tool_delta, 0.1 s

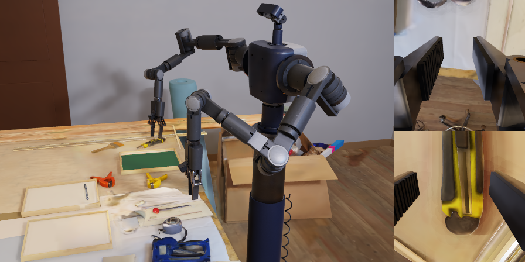R -221 827 2178, -6 97 -24, -68 14 72, 61. L -13 728 1348, -1 100 1, -34 -1 94, 28. Camera 868, 0 34 94, 100 0 0

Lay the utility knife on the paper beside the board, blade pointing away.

R503504501499500500499 L500500500500500500502
